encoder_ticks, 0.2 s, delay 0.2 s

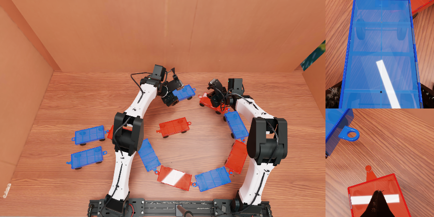R joints 0 125 88 -14 -29 -34, 543 -179 76, 55 48 -69, 67 -74 2, 0. L joints -16 138 121 -47 28 42, 526 14 98, 24 -56 -79, -91 -42 2, 71. Camera 17 54 890, 48 2 -88, 1 -100 -2
2044,3468,3044,1888,1721,1667,0,1862,3621,3429,1511,2363,2530,71

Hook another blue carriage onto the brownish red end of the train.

2043,3480,3044,1886,1721,1666,0,1848,3685,3497,1503,2426,2609,58
